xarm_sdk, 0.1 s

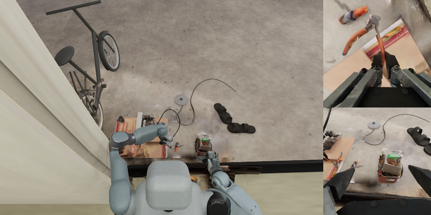R 383 -282 283, 82 9 -57, 12 -99 1, 101. L 512 18 102, 1 -6 -100, -80 60 -5, 7. Camera -102 11 1548, 57 2 -82, 0 -100 -2
right.set_servo_cartesian([383.4, -281.7, 283.3, 178.6, -55.4, 7.8])
right.set_gripper_position(850)
left.set_servo_cartesian([512.3, 18.2, 101.7, -177.4, -2.5, -126.7])
left.set_gripper_position(62)

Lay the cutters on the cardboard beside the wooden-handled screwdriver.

right.set_servo_cartesian([383.4, -281.8, 283.1, 178.7, -55.4, 7.8])
left.set_servo_cartesian([508.7, 22.7, 99.7, -178.3, -1.8, -117.2])
left.set_gripper_position(0)
